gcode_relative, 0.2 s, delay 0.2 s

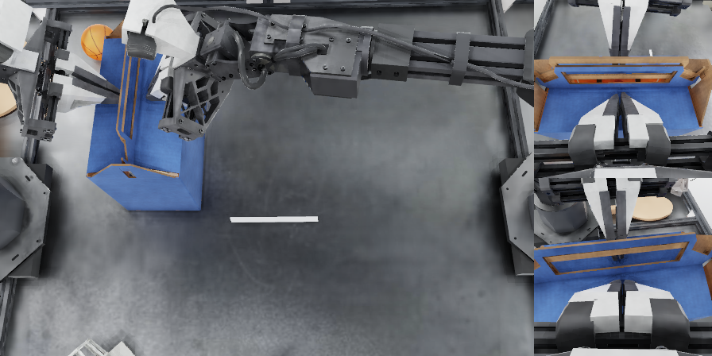R 129 157 209, 11 72 -68, 99 -14 0, 0. L 130 211 200, -1 -85 -52, -100 1 1, 0. Camera -173 -7 781, 30 2 -95, 0 -100 -2

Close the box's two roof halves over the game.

T1 G91 G1 X-0.3 Y0.2 Z-0.5
T2 G91 G1 X-0.3 Y0.5 Z-1.2
